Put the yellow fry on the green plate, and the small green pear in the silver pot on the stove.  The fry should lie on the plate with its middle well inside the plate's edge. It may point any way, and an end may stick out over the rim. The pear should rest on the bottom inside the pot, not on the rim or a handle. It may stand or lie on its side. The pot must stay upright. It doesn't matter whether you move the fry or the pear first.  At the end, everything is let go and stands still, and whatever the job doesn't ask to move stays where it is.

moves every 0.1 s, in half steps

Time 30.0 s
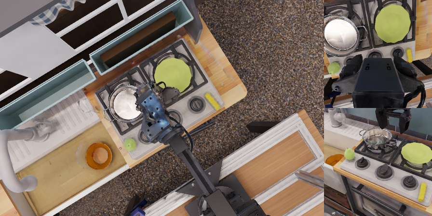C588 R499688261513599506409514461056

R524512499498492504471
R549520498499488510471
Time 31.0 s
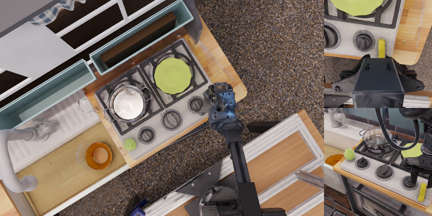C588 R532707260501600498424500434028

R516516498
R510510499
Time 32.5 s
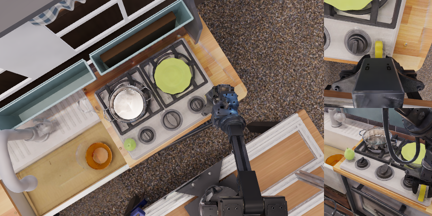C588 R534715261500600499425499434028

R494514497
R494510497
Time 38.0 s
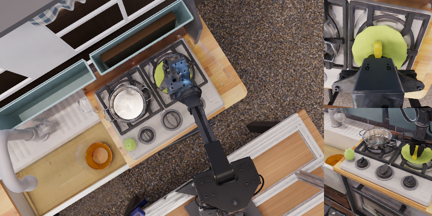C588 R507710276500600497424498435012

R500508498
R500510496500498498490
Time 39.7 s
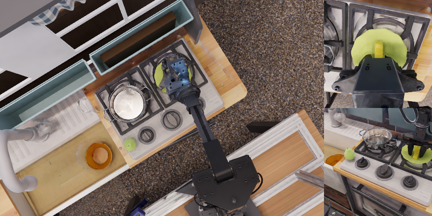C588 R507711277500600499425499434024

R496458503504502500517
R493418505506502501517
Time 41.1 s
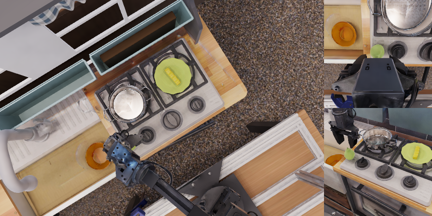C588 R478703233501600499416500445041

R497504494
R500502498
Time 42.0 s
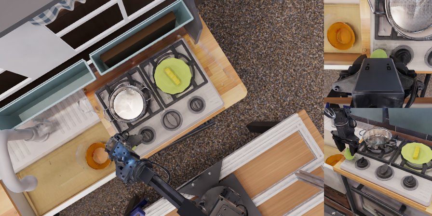C588 R478712233500600500417500445041

R502524498
R502518498
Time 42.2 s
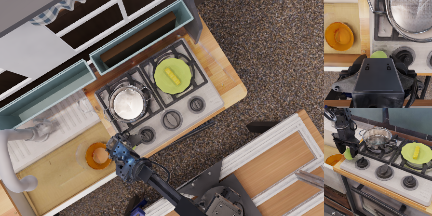C588 R478714233500600500417500445041

R502514498498498498500
R502510498
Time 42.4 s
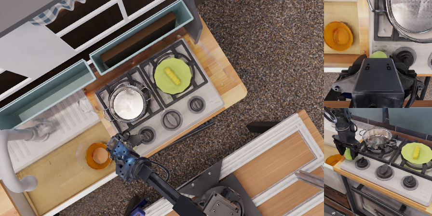C588 R478715233501600499417501445041

R500506498
R500502500500500502481
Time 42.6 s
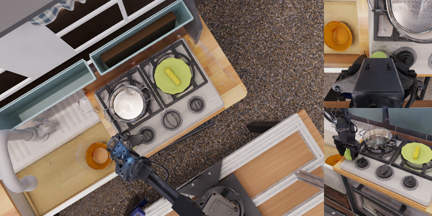C588 R478715233501600499417501445037

R500502500500500502481
R500502498500500500489
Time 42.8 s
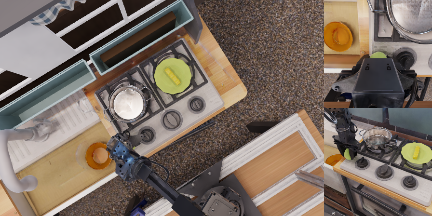C588 R478715233501600499417501445031

R500500498500500500491
R500500500500500500492
R502502498500500500492
R496466501502498502490
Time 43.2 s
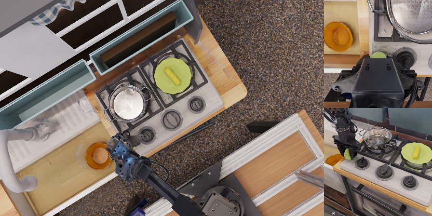C588 R478715233502600499417501445030

R489430505501498506490
R493414509501502506490
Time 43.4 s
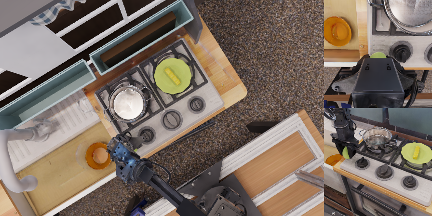C588 R479710232504600498417502445030

R494410515503504506490
R496438516
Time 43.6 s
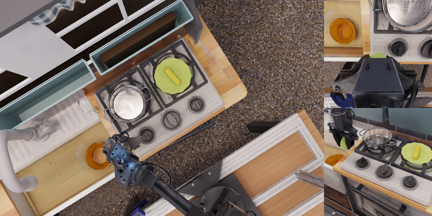C588 R478703233503600498416501445030

R496466514
R499482508
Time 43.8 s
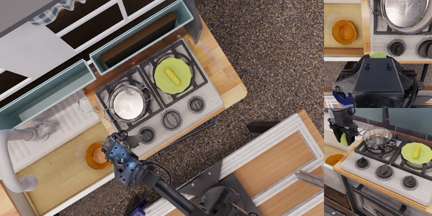C588 R478701233502600498416501446030

R499488506
R500490504
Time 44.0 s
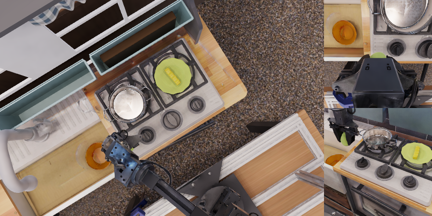C588 R478700233502600498416501446030

R500490504
R500490504
R499490506
R500492504
R498490504
R500492504
R499490506
R500490504
R498490504
R500492504
R500492504
R500492504
R500490504
R500490504
R500492504
R500492504
R500492504
R500490504
R500490504
R498494504
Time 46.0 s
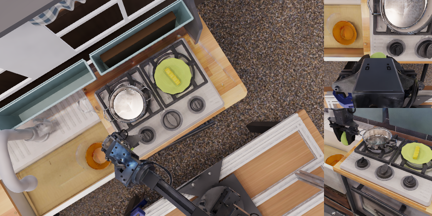C588 R478700234502600498416501446030

R498494504
R500494502
R500496502
R500494502
R501500528500502500490
R499504554498502498490
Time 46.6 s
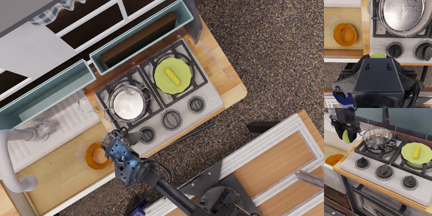C588 R478699237500600499416500445030

R499502572
R501504577
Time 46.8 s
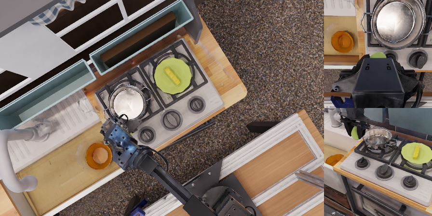C588 R477699244501600499416500445030

R501502571
R500512566
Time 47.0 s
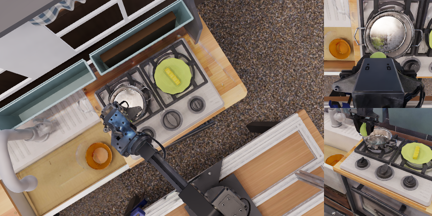C588 R477699251500600499416500446030

R499520560
R500520550500500500490
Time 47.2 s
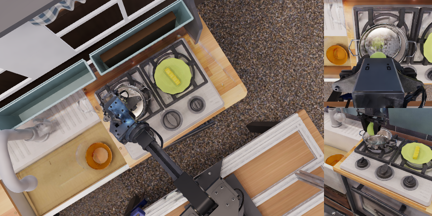C588 R477701257501600499416500446030

R503526527
R503530508498502498490
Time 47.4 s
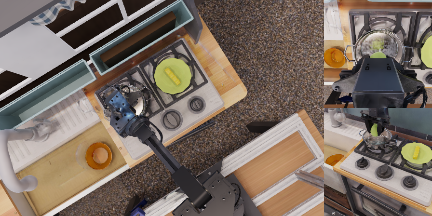C588 R477703259501600498416500446030

R504530499
R504526499
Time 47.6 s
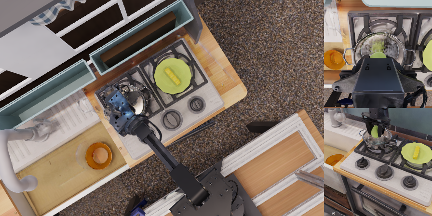C588 R476705259500600499416500446030

R504516500
R504516500
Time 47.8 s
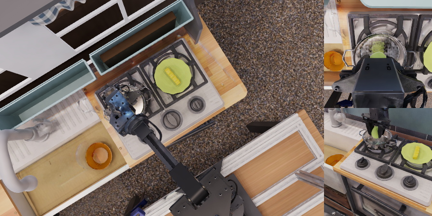C588 R476706259500600499416500446030

R504518500
R504522499
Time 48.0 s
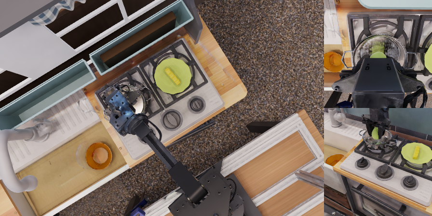C588 R476707259500600500416500446030

R504520499
R504516499
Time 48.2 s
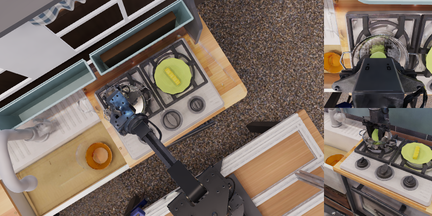C588 R476708259500600499416500446030

R504514499
R504512499
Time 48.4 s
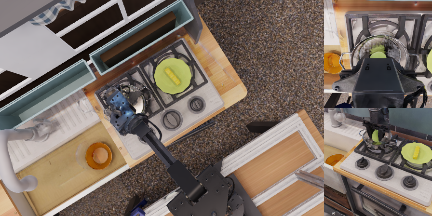C588 R476709259500600500416500446030

R502510500498500498516
R502506500498500500516
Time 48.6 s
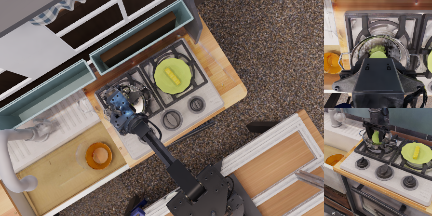C588 R476710259501600499416500446038

R504506500498500500511
hold
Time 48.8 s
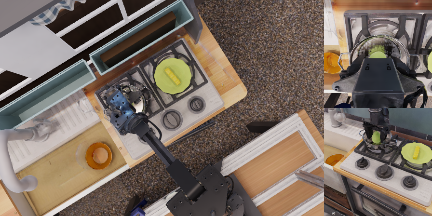C588 R476710259501600499416500446044

hold
hold
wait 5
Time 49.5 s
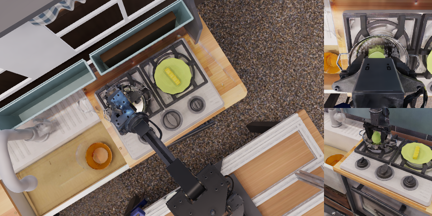C588 R477710259501600499416500446045

hold
R496464503504500502500
R493426507506500503500
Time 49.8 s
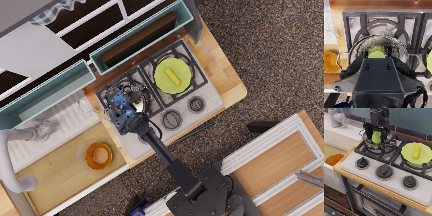C588 R477709259502600497416500446045

R517410494502500500500
R534400484502500502500
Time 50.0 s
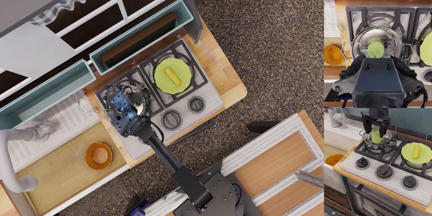C588 R479700257502600497416500446045

R555426477
R566454472
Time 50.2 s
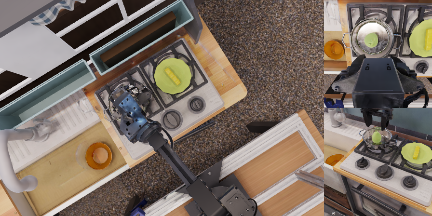C588 R484693256500600499416500445045

R556476475
R536482484
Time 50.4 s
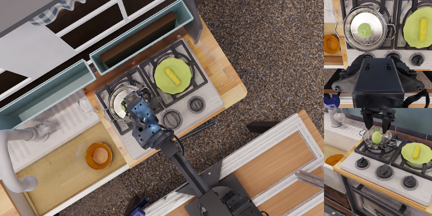C588 R489691254500600499416500446045

R522488489
R515492492
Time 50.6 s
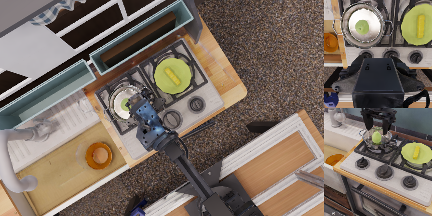C588 R491691254500600499416500446045

R509494495
R504494497
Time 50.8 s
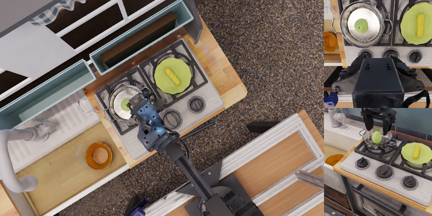C588 R491691254500600499416500446045

R502494496
R502494496
R502494496
R502494496
R502494496
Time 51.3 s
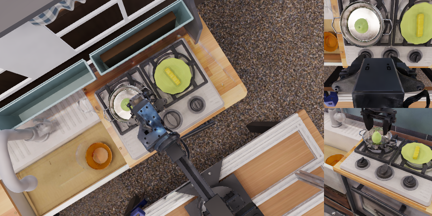C588 R491690253500600499416500446045

R502496496
hold
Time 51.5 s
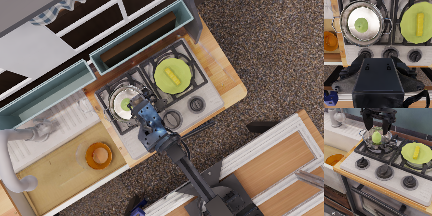C588 R492690253500600499416500446045

hold
hold
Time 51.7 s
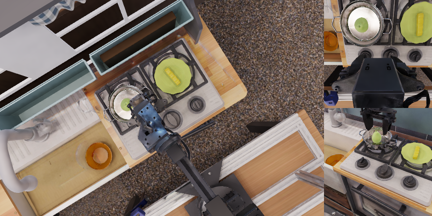C588 R492690253500600499416500446045

hold
hold
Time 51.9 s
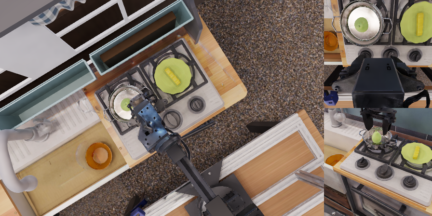C588 R492690253500600499416500446045

hold
hold
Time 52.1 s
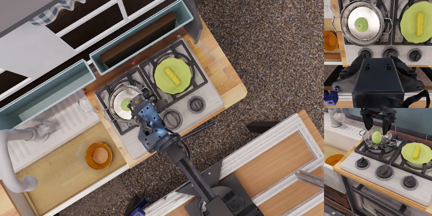C588 R492690253500600499416500446045

hold
hold
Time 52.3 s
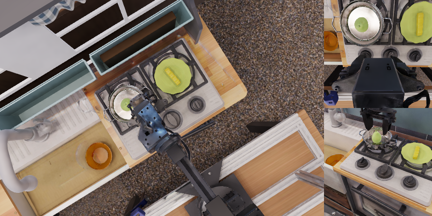C588 R492690253500600499416500446045

hold
hold
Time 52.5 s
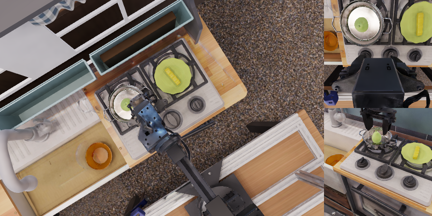C588 R492690253500600499416500446045

hold
hold
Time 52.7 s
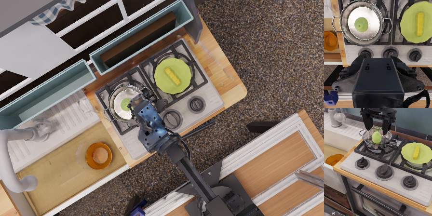C588 R492690253500600499416500446045

done
